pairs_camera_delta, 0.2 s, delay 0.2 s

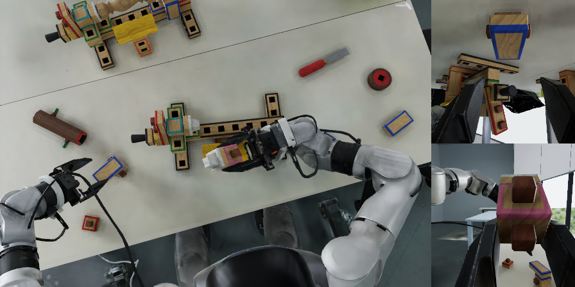R 15 26 619, -86 24 -44, -34 -93 16, 31. L -252 59 747, 52 -33 79, -66 -74 13, 49. Camera 834, 0 -17 -99

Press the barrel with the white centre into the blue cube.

R: position x=+0 y=+0 z=+0 rotation rx=+0.0 ry=+0.1 rz=-0.1 grip=-31 | L: position x=-1 y=+10 z=+11 rotation rx=+0.5 ry=+0.3 rz=-1.2 grip=+1
